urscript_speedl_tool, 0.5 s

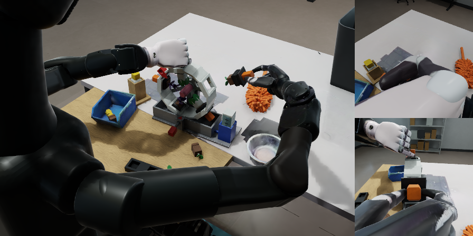R 191 570 837, -84 19 51, 52 -1 85, 19, tips -14 92 166, -12 129 173, -20 99 121, -39 101 117, -57 106 111. L -6 586 950, 10 60 79, 99 -8 -7, 24, tips 8 101 163, 7 147 175, 24 114 117, 31 107 108, 55 106 110. Camera 834, -1 65 76, 100 2 0

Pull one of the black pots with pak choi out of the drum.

speedl(in_tool([-0.029, 0.002, 0.105, -0.04, -0.05, -0.02]), a=5) # right
rq_move(255) # right
set_thumb([0.000, 0.000, 0.000]) # right
set_index([0.000, 0.000, 0.000]) # right
set_middle([0.000, 0.000, 0.000]) # right
set_ring([0.000, 0.000, 0.000]) # right
set_little([0.000, 0.000, 0.000]) # right
speedl(in_tool([0.000, 0.000, 0.000, 0.00, 0.00, 0.00]), a=5) # left
rq_move(255) # left
set_thumb([0.000, 0.000, 0.000]) # left
set_index([0.000, 0.000, 0.000]) # left
set_middle([0.000, 0.000, 0.000]) # left
set_ring([0.000, 0.000, 0.000]) # left
set_little([0.000, 0.000, 0.000]) # left
